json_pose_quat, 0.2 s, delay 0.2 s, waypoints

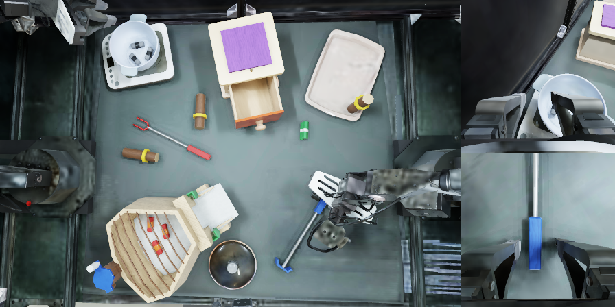R -57 -204 12, -22 16 -96, 55 84 1, 42. L 363 300 144, 37 -64 -67, -85 -52 3, 33. Camera -1 5 702, 9 3 -100, 0 -100 -3
{"right": {"position": [-0.057, -0.204, 0.012], "rotation": [0.128, -0.282, -0.950, -0.044], "gripper": 0.042}, "left": {"position": [0.363, 0.300, 0.144], "rotation": [0.210, 0.799, -0.443, 0.348], "gripper": 0.033}}

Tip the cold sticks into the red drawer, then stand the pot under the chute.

{"right": {"rotation": [0.124, -0.281, -0.951, -0.040]}, "left": {"position": [0.363, 0.302, 0.136], "rotation": [0.213, 0.802, -0.441, 0.342], "gripper": 0.032}}
